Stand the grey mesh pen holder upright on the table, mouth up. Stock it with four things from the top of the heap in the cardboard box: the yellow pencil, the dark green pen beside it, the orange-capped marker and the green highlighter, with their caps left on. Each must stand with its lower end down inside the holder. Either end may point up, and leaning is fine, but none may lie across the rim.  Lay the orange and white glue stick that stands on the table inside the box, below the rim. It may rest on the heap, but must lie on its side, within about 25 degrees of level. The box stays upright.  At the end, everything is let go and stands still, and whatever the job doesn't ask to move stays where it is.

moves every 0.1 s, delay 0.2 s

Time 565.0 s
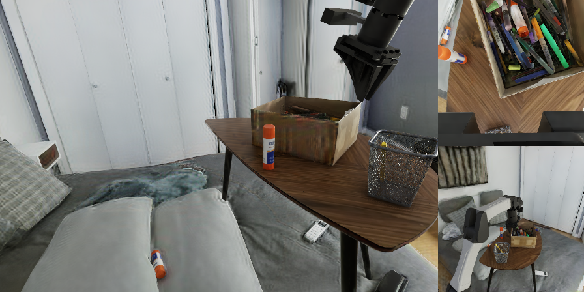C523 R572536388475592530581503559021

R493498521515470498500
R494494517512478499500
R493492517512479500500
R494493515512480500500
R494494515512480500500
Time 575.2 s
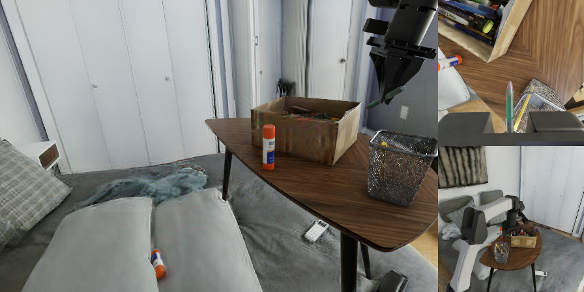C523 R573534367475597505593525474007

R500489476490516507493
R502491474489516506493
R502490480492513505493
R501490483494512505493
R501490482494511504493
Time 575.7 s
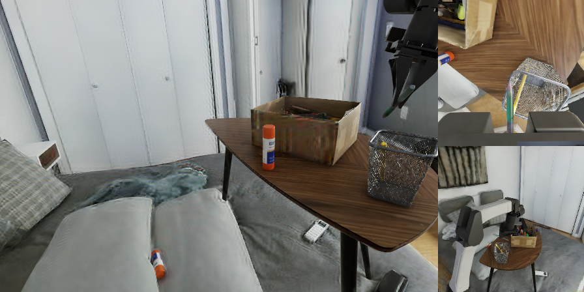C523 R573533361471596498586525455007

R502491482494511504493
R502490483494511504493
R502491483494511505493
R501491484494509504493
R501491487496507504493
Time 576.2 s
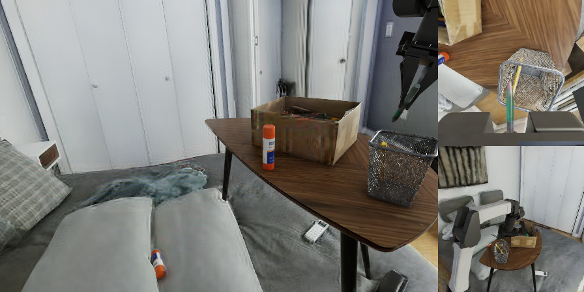C523 R574533357469595494580523444007

R500491490498505503493
R501491490498504503493
R501491491499504503493
R501491491499503502493
R501491491499503502493
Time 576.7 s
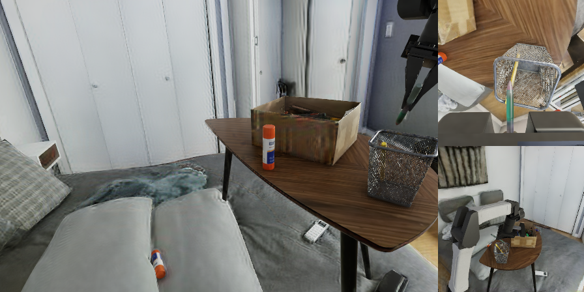C523 R573533356467594493578523442007

R501492493499502502493
R501495494
R501499496
R500502497
hold
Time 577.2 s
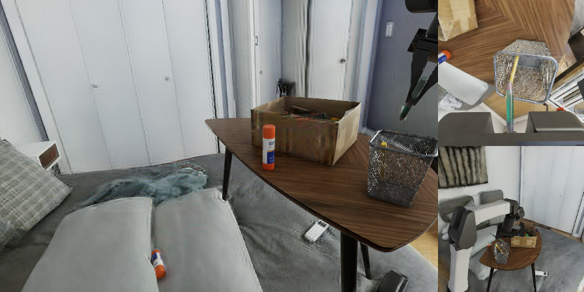C523 R574531354465593494576525440007

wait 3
R500510503498500498493
R499519504495500497493
R499532506492500495493
R499544508488500493493
R500549510488500492493
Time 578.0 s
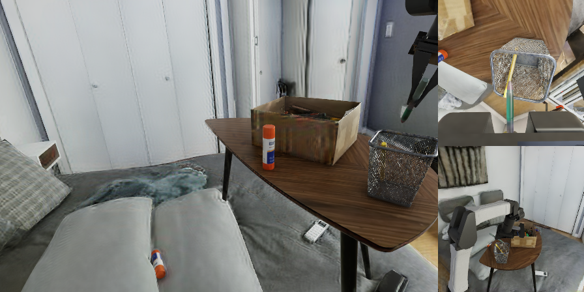C523 R574532354465593491576522438007

R499545510490500492493
R500537509493500493493
R500525507496500495493
R501522507497499495493
R500521507497499496493
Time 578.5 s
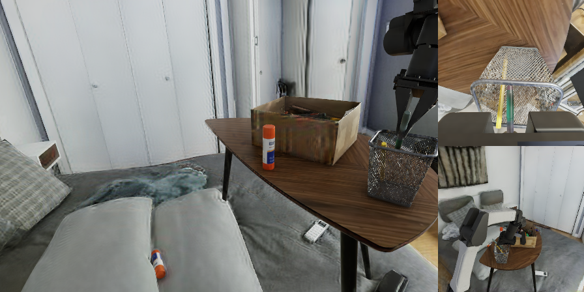C523 R573546356471593479576509436007

R500522507496499496493
R500521507497499496493
R499519508498499496493
R499516508499499496493
R499516509499499496493
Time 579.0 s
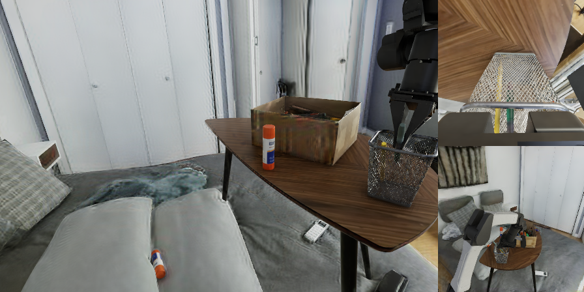C523 R574551356473593473576503435007

R499516509500499496493
R500513509500499497493
R500510508501499497493
R499508507501498498493
R500508507502498498493
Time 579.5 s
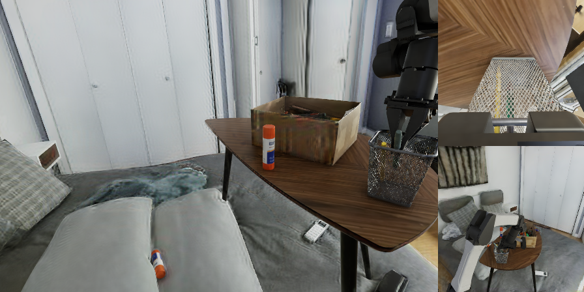C523 R573553357475592471576500435007

R500508507
R500508507
R499507506
R499505504
R500502502
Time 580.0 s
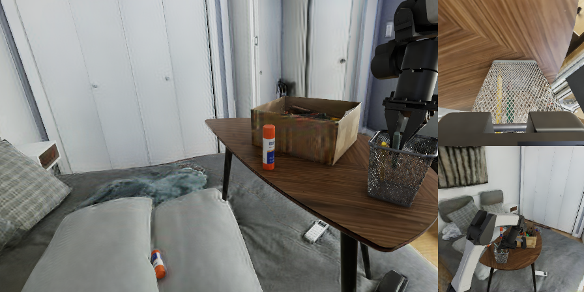C523 R573555358476593471576500435007

hold
hold
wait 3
R500500500499500500514
R500500500499500500511
R500500499499501500511
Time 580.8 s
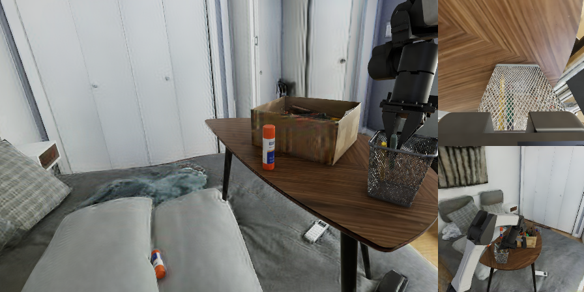C523 R573556358477593472577500436007

R501500498499501500495
R501499497
R500499497
R500500497
R499485496503500502500
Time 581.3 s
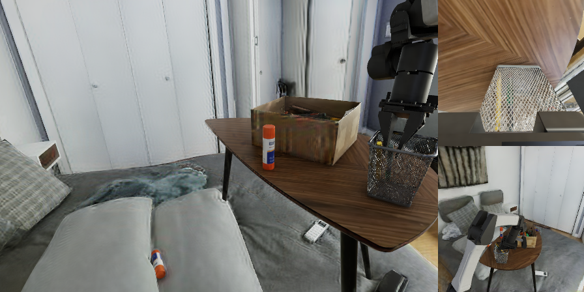C523 R573556359477593472577500436016

R498470495507500504500
R497450497514498507500
R496432498520496510500
R496439505522490508500
R497453513522485506500
R498473519520481502500
R500487520518478499500
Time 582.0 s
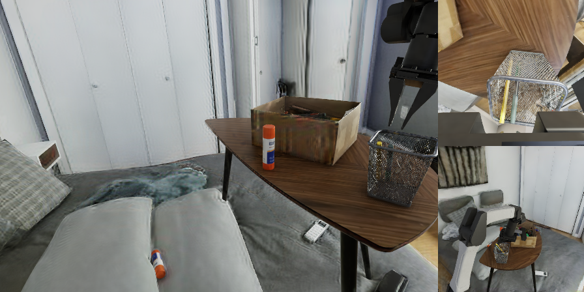C523 R572538361471595491580519443016

R502495522517477497500
R503501524516476495500
R504504526516476494500
R504504528518476494500
R503502529519475495500
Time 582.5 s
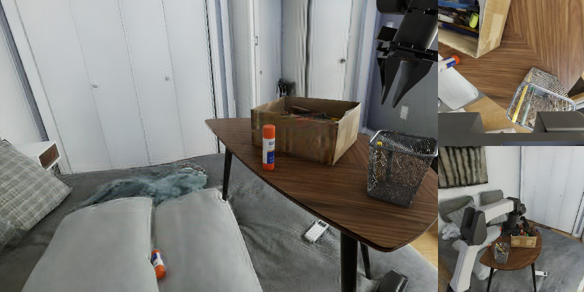C523 R573535368473596503592526470016

R503501530520475495500
R503501532520475495500
R503501533520475495500
R502501534520475495500
R501501534520475494500
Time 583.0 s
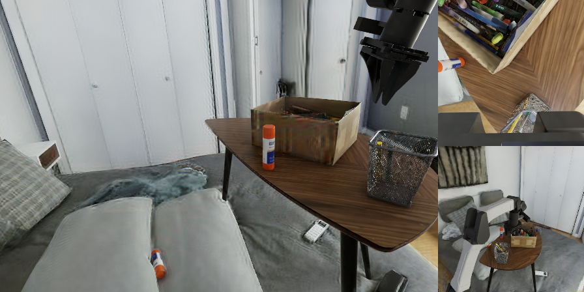C523 R574535377475596514597525503016

R501500534521475494500
R500500534521475495500
R500499535521475495500
R501500535521476495500
R501501534520476495500
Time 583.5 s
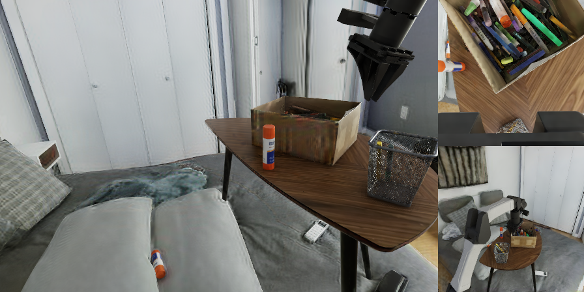C523 R575536387474592527592516535016

R501502533520476495500
R501501531519477495500
R499499528517479496500
R499496525515481497500
R499495519512487499500
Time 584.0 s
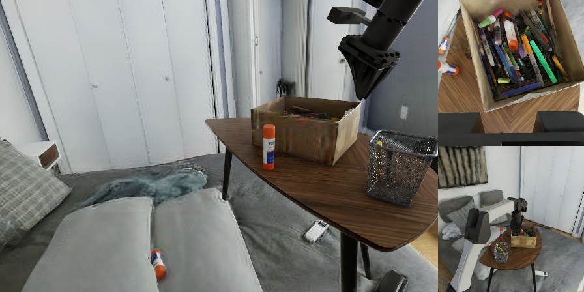C523 R575538396470588537579501561016

R499497516510489499500
R500499514508490499500
R500497514509490499500
R500497515509490500500
R501498515509490500500
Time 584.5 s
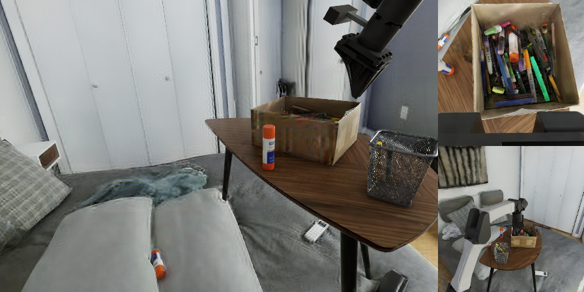C523 R575537401467584542570492571016

R501497512507492500500
R500496509506495500500
R499496506504497501500
R499497504503498501500
R499497503502498501500
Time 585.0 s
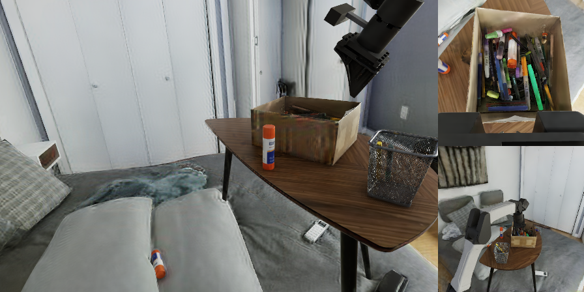C523 R575538404464582544564487576016

R499497503
R500497503
R500497502
R501498502
R500498501
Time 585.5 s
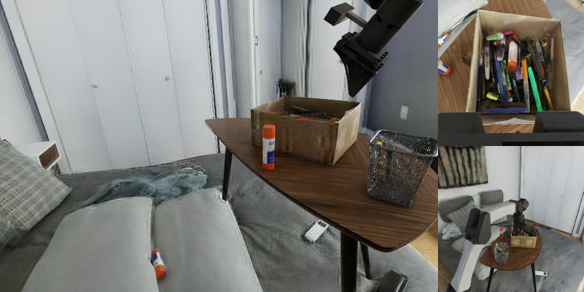C523 R575538405463582544563487577016

hold
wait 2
R496503512501500500500
R493507524502499500500
R489515535
R488526537500498499500
